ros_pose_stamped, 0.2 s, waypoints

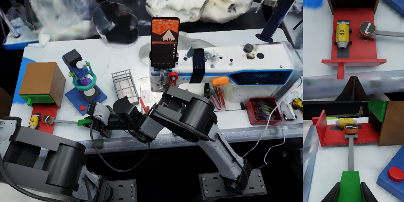R 245 269 43, 17 95 -26, 98 -18 1, 22. L 172 453 103, 67 -4 -74, -7 -100 0, 0. Camera -105 65 826, 47 -4 -88, -8 -100 0
right_pose: {position: {x: 0.2453, y: 0.2689, z: 0.0429}, orientation: {x: -0.608, y: -0.511, z: -0.468, w: 0.387}}
right_gripper: {position: 0.0215}
left_pose: {position: {x: 0.1724, y: 0.4531, z: 0.1034}, orientation: {x: 0.934, y: -0.031, z: 0.357, w: 0.012}}
left_gripper: {position: 0.0000}

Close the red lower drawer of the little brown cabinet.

right_pose: {position: {x: 0.2444, y: 0.2675, z: 0.0444}, orientation: {x: -0.607, y: -0.512, z: -0.468, w: 0.389}}
right_gripper: {position: 0.0000}
left_pose: {position: {x: 0.1724, y: 0.4530, z: 0.1034}, orientation: {x: 0.934, y: -0.031, z: 0.357, w: 0.012}}
